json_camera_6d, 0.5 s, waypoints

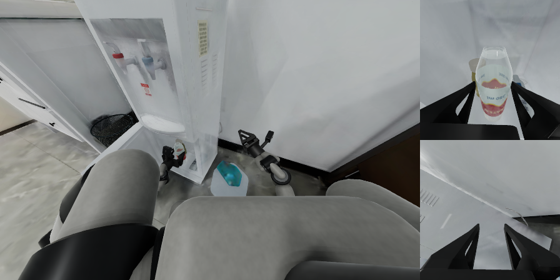R 155 -28 582, -47 -72 51, 35 38 86, 49. L -194 72 731, 36 -58 73, 93 26 -26, 69. Base. Camera 743, -1 -70 -72
{"right": {"position": [0.155, -0.028, 0.582], "rotation": [0.807, -0.586, -0.071, 0.351, 0.379, 0.856], "gripper": 0.049}, "left": {"position": [-0.194, 0.072, 0.731], "rotation": [0.037, -0.777, -0.629, 0.931, 0.255, -0.260], "gripper": 0.069}, "base": [0.000, 0.000, 0.000]}

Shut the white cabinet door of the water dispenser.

{"right": {"position": [0.155, -0.029, 0.581], "rotation": [0.804, -0.591, -0.062, 0.349, 0.386, 0.854], "gripper": 0.049}, "left": {"position": [-0.207, 0.079, 0.703], "rotation": [0.036, -0.778, -0.627, 0.931, 0.255, -0.263], "gripper": 0.070}, "base": [0.000, 0.000, -0.003]}
